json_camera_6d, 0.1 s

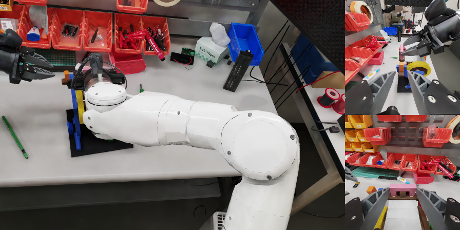R -230 -120 851, -34 -41 84, 94 -13 31, 55. L -341 -121 812, 73 20 66, 29 78 -55, 26. Camera 858, 18 -58 -79
{"right": {"position": [-0.230, -0.120, 0.851], "rotation": [0.021, -0.901, -0.434, 0.940, -0.130, 0.315], "gripper": 0.055}, "left": {"position": [-0.341, -0.121, 0.812], "rotation": [0.626, -0.588, -0.512, 0.285, 0.784, -0.552], "gripper": 0.026}}

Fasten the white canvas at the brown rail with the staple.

{"right": {"position": [-0.230, -0.117, 0.853], "rotation": [0.008, -0.904, -0.426, 0.939, -0.140, 0.315], "gripper": 0.070}, "left": {"position": [-0.341, -0.121, 0.812], "rotation": [0.625, -0.588, -0.513, 0.285, 0.784, -0.551], "gripper": 0.025}}
